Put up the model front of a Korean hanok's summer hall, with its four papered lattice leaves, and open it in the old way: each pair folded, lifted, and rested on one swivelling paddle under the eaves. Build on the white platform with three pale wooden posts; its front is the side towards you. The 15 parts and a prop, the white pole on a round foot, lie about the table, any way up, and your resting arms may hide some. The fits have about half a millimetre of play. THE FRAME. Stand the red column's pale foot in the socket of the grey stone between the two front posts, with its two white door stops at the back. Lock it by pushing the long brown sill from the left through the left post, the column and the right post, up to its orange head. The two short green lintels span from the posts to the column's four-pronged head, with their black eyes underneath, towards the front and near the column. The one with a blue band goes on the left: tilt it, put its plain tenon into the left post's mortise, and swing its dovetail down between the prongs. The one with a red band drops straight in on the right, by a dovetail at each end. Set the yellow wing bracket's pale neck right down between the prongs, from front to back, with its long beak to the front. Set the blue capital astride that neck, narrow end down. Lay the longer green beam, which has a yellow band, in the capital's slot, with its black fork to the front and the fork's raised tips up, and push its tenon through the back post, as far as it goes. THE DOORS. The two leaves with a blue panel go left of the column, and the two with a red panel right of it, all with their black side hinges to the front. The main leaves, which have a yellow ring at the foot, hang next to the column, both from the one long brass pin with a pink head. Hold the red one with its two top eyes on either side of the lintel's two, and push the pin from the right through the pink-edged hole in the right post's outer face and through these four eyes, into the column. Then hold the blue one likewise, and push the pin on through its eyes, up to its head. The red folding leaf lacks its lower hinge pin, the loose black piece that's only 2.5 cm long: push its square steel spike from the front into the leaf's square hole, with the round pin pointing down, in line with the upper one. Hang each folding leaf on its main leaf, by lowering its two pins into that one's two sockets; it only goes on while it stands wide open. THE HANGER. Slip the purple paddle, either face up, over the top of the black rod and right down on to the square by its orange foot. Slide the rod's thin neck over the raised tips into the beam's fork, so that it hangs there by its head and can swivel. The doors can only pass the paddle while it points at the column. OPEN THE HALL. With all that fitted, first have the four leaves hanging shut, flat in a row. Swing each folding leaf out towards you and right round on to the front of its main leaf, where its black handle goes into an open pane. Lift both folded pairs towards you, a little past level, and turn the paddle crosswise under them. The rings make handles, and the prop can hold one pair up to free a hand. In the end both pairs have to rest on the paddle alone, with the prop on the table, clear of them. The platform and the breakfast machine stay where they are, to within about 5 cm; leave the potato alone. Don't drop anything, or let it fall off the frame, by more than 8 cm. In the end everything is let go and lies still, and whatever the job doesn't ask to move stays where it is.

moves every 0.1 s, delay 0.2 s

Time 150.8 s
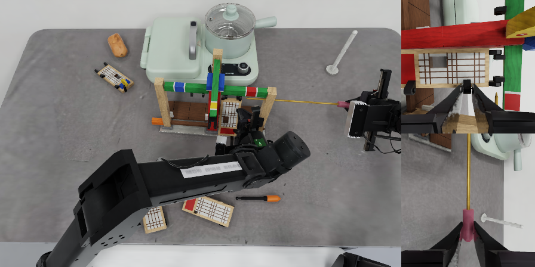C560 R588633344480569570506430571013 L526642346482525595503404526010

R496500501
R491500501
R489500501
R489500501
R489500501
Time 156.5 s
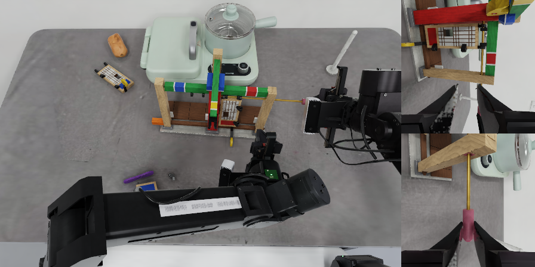C560 R567633346480569570507430571014 L531629319507538592504407538022

L430488480473498504500
L426491487475494504500
L424498495475491504505
L424501497475489503505
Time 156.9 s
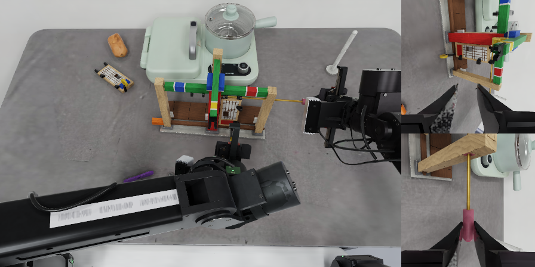C560 R567633346480569570507430571014 L509623310507567573507426567022

L425504505474485499505
L428507510474482495500
L438512526476480490500
L449516537479480486500
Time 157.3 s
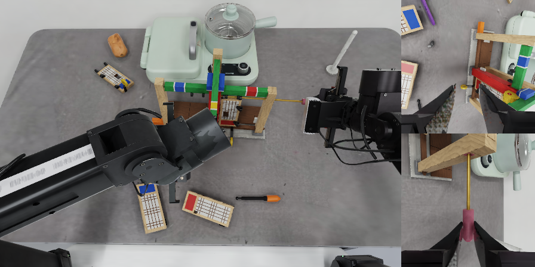C560 R567633346480569570507430571014 L482624314498588547491453588029

L462517549486481483500
L471516556491483483500
L475516560496486484500
L474518560499487486500
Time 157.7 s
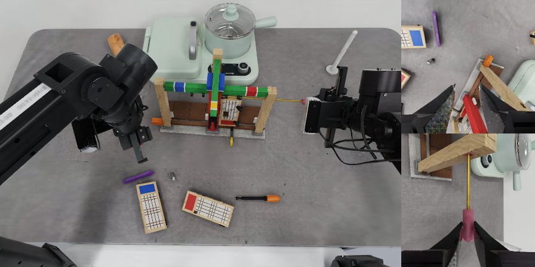C560 R567633346480569570507430571014 L465631331507596526460479589029

L472520559501487488500
L470521559502488489500
L468523557503488489500
L466525555503489490500
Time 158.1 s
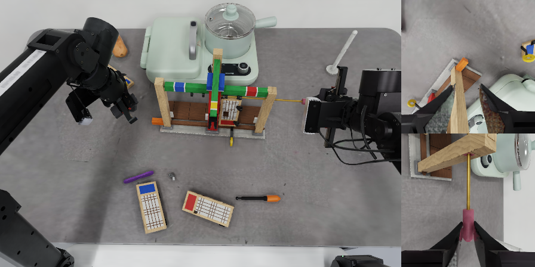C560 R567633346480569570507430571014 L454640354519595526442489581029

L464528552504489491500
L462531549504489491500
L463531544503490492500
L465530540503490492500
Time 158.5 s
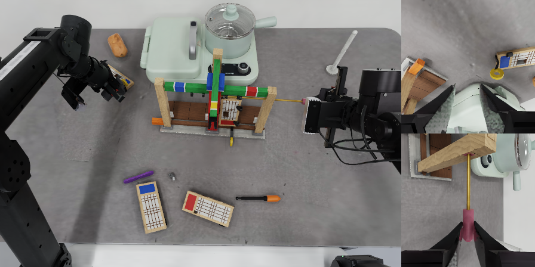C560 R567633347480569570507430571014 L441652373527591532430496572029

L475523528502492495500
L482516518502494497500
L492506510501497498500
L495502506
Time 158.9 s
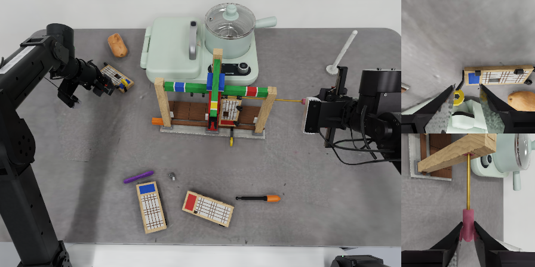C560 R567633347480569570507430571014 L431662384531588536424500565029

L496500502
L497501501
L496502501
L496502501500498500500
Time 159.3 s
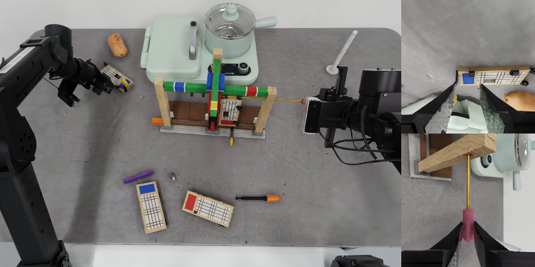C560 R567633347480569570507430571014 L430662386532587537424500565029

L496501501
L497501501
L498501500
L498501500
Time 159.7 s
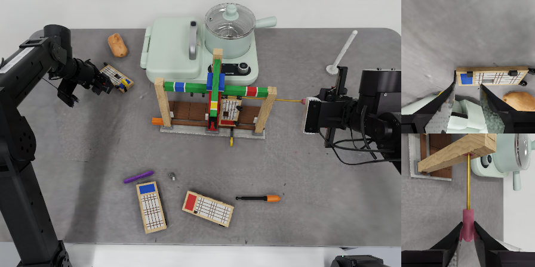C560 R567633347480569570507430571014 L430663386532587538424500565029

L498501499
L498501499
L498501500
L498501500
L498501500
L498501500
L498501500
L498501500
L498501500
L500508504
L502516508
L505521511500498501500
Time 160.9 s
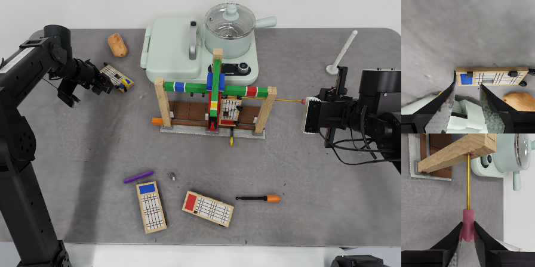C560 R567633347480569570507430571014 L430663386532587538423500564029

L506520512
L505515510
L503512508
L501505505500500501471
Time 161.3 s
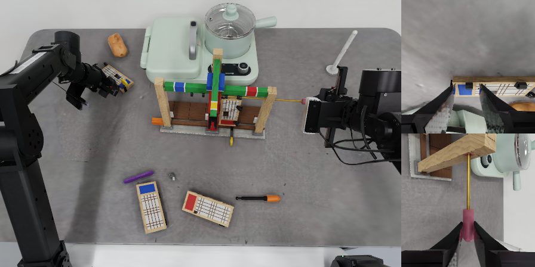C560 R567633347480569570507430571014 L432671390532587538423501563029

L500501503500500501471
L500500500500500501484
L500501499500500501490
L500501499500500501490
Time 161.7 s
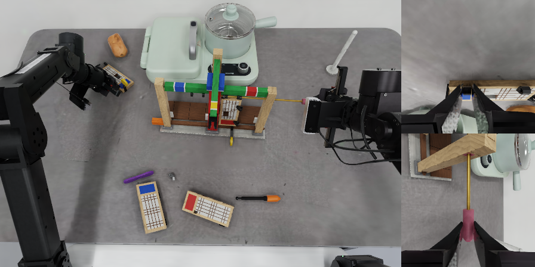C560 R567633347480569570507430571014 L432672391531587538422500563010

L501501499500500501490
L501488499
L500476499
L501465488500502502490
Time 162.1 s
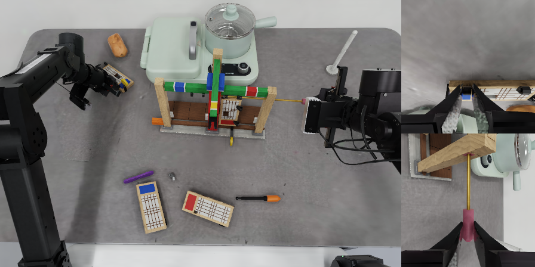C560 R567633347480569570507430571014 L432672391531587538422500563010

L502461478501504502490
L506463459501508504490
L509467446501511505490
L513469440504514506490
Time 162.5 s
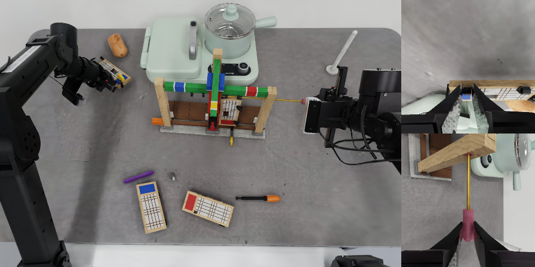C560 R567633347480569570507430571014 L433661385531587537424499565010

L515471439506515507490
L518478439509518507490
L520482440511519508490
L524489441515522509490
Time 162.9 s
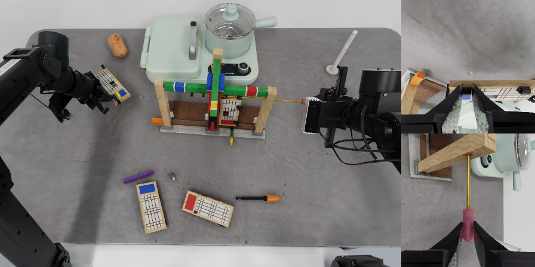C560 R567633347480569570507430571014 L439650359532588535439491578010

L527494442518524509490
L532503448524528510490
L536509454528530511490
L539510472530527510490
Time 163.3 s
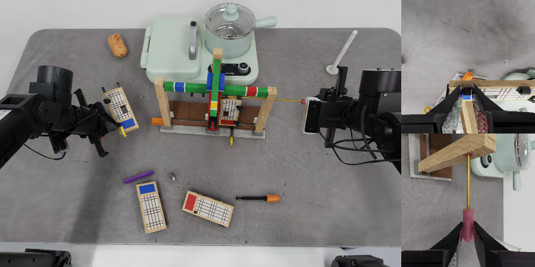C560 R567633347480569570507430571014 L449649334536584541466470589010

L538507487530523508490
L543503500530519505490
L549500505529517503490
L556496509527512499490
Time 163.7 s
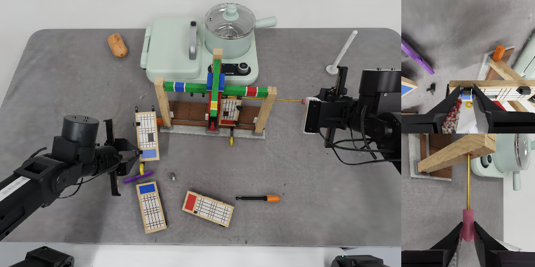C560 R567633347480569570507430571014 L465656323544573553499441581010

L558495510525508496490
L548492514519503493490
L537490516514500493490
L520486519509499495490
